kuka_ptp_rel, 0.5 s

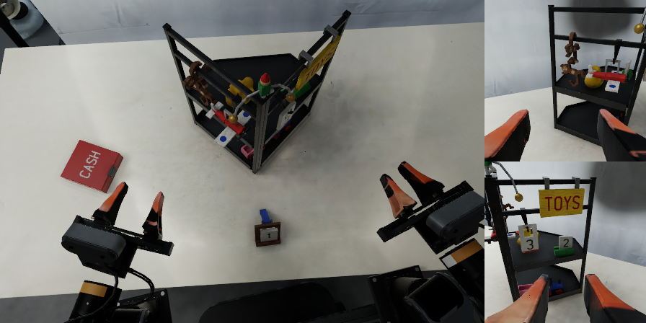R joints 23 26 -26 -18 18 18, 208 -204 324, 90 38 -19, 39 -92 0, 34. L joints -10 19 -21 -33 19 33, 214 224 304, 93 -34 -15, -34 -94 0, 60. Camera 73 59 874, 31 -2 -95, -8 -100 -1

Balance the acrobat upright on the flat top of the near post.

R: PTP_REL {A1 -1.22, A2 0.12, A3 -0.07, A4 3.84, A5 -0.41, A6 -3.98}
R: GRIP(34.3)
L: PTP_REL {A1 -0.01, A2 0.00, A3 0.00, A4 0.00, A5 -0.12, A6 0.00}
L: GRIP(60.4)
